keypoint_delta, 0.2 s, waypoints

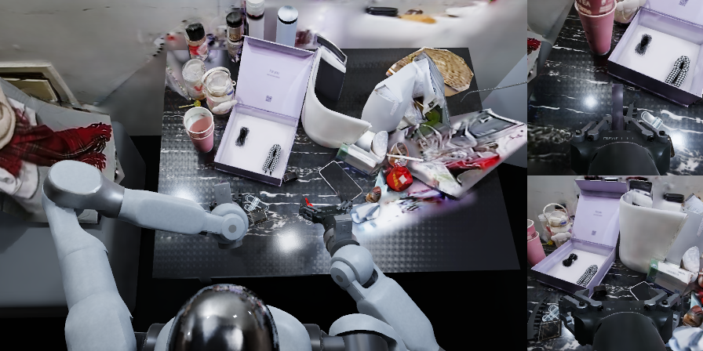R 181 1197 422, -12 56 82, 99 2 14, 102. L -91 1290 429, -8 87 49, 99 -1 16, 19. Camera 1371, 2 93 37, 100 -2 0

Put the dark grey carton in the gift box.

L500495499481500497518500503
